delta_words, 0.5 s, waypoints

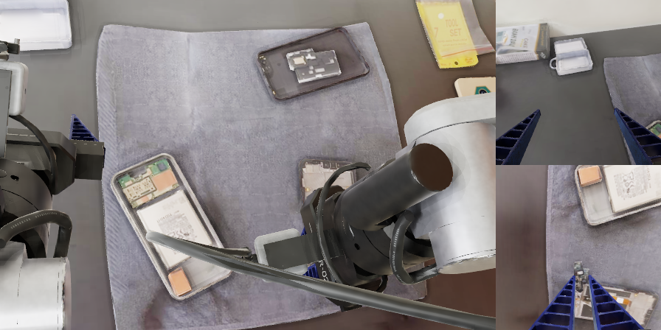R 234 659 151, -17 99 -4, -27 0 96, 20. L -83 608 275, -3 58 81, 100 1 3, 103. Camera 705, 23 90 36, 97 -25 0

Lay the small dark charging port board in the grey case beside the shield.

R left 67 down 2 near 2 ccw 9 close 11
